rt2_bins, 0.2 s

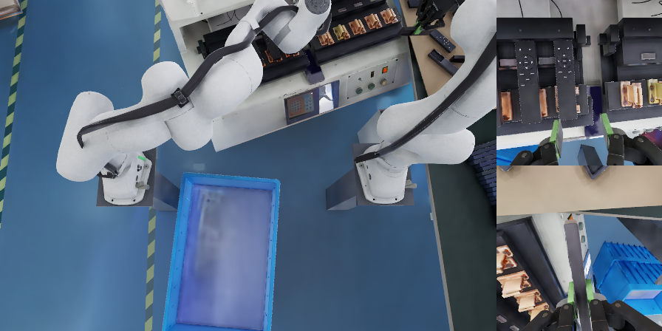R 461 -592 149, -20 29 -94, -95 -29 11, 15. L 431 -163 161, 34 0 -94, 39 -91 14, 52. Camera -307 12 1258, 23 1 -97, 0 -100 -1

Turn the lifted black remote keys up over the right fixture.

0 125 146 131 134 130 138 255 117 119 139 105 123 138 86
